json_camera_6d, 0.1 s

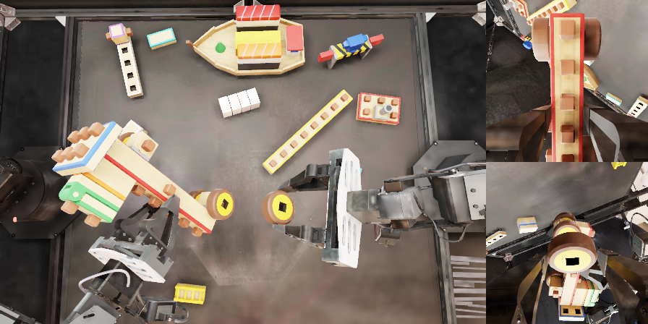R 62 70 454, -72 15 68, -18 90 -40, 51. L -117 62 459, 44 -64 63, -76 11 64, 31. Camera 697, 0 -13 -99
{"right": {"position": [0.062, 0.070, 0.454], "rotation": [0.671, 0.405, 0.621, -0.178, 0.901, -0.395], "gripper": 0.051}, "left": {"position": [-0.117, 0.062, 0.459], "rotation": [0.475, 0.760, 0.444, -0.764, 0.105, 0.637], "gripper": 0.031}}

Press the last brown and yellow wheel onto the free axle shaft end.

{"right": {"position": [0.013, 0.037, 0.416], "rotation": [0.541, 0.498, 0.678, -0.237, 0.863, -0.446], "gripper": 0.010}, "left": {"position": [-0.117, 0.062, 0.459], "rotation": [0.475, 0.760, 0.443, -0.763, 0.106, 0.637], "gripper": 0.000}}
